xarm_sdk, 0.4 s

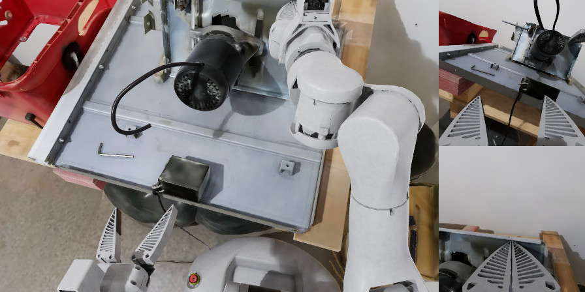R 758 20 350, 90 14 -41, 12 -99 -7, 0. L 364 262 184, 94 0 -33, 10 -95 29, 119. Camera 230 29 827, 42 15 -90, 17 -98 -9
right.set_servo_cartesian([757.5, 20.0, 349.6, -170.4, -65.1, -1.9])
right.set_gripper_position(0)
left.set_servo_cartesian([363.7, 261.6, 183.8, 139.3, -63.8, 43.9])
left.set_gripper_position(842)

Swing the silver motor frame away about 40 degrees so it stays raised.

right.set_servo_cartesian([766.0, 17.9, 345.3, -170.8, -65.1, -1.7])
left.set_gripper_position(841)
